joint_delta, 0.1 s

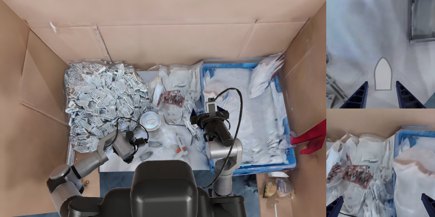R joints -11 -7 -7 -138 -14 86 -92, 445 -222 286, 82 12 -56, 14 -99 -1, 103. L joints -33 39 -51 -98 41 84 101, 286 172 19, 0 0 -100, -91 -41 0, 39. Camera 61 -31 1369, 34 0 -94, -3 -100 -1

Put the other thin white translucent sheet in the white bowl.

L501496496510497493504501
